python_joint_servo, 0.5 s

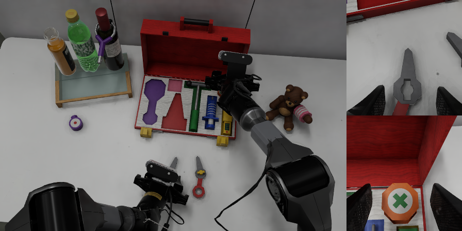R joints 25 126 -91 -47 29 63, 541 -133 100, 71 -3 -71, -4 -100 -1, 57. L joints -70 114 -41 -74 -39 31, 252 15 27, 68 -20 -70, -29 -96 -1, 49. Camera 4 -22 954, 42 4 -91, 10 -99 0
right.servo_j([0.432, 2.202, -1.593, -0.828, 0.503, 1.099])
right.gripper.move(0.057)
left.servo_j([-1.220, 1.993, -0.721, -1.288, -0.680, 0.546])
left.gripper.move(0.049)

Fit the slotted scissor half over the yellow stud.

right.gripper.move(0.058)
left.servo_j([-1.188, 2.037, -0.747, -1.229, -0.675, 0.496])
left.gripper.move(0.050)
